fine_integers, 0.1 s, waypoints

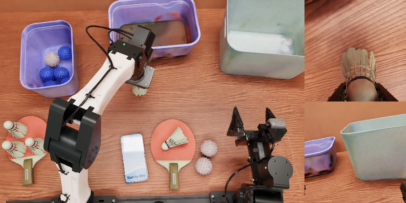R 242 -258 183, 100 0 -3, -1 -99 -16, 93. L 393 67 95, 18 -7 -98, -35 -94 0, 26. Camera 20 34 893, 35 -1 -94, -3 -100 0
24193,-25756,18285,-21735,1780,-21096,9278,39348,6666,9536,30461,-5484,2883,2612

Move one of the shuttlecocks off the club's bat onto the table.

24191,-25751,18327,-21724,1769,-21111,9274,38906,5433,7787,30137,-6393,2810,2053
